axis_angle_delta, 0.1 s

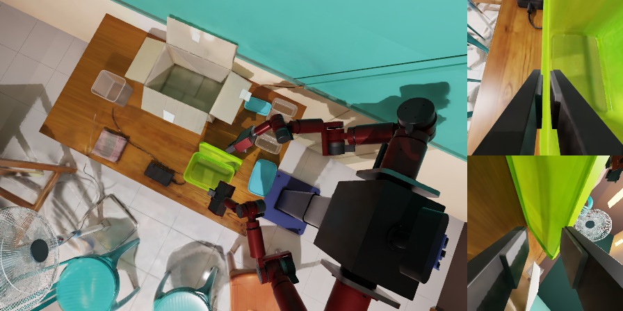R 575 -93 150, 52 66 -54, -1 64 77, 32. L 570 140 90, 58 -2 -82, 2 -100 3, 6. Camera 484 56 1305, 5 -11 -99, -91 -42 0

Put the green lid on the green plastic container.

right position: 0.0 0.0 0.3; rotation: -0.56 -0.76 0.33 0.2; gripper: 3.6
left position: 0.0 0.0 0.0; gripper: 0.0
